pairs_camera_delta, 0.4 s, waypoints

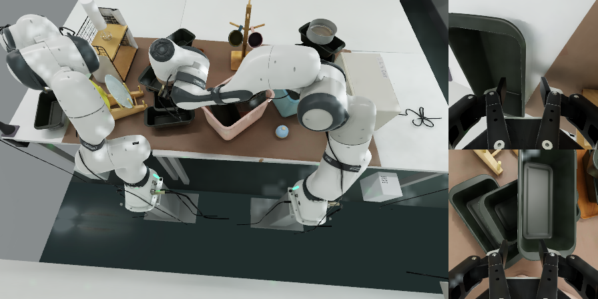R -230 -264 913, -19 4 98, 38 -92 11, 47. L -848 -298 1078, -20 73 65, 93 -6 36, 49. Camera 951, 1 -42 -91

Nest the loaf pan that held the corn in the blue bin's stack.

R: position x=-25 y=-3 z=+17 rotation rx=+1.2 ry=-0.9 rz=+0.5 grip=+1 | L: position x=+0 y=+0 z=+0
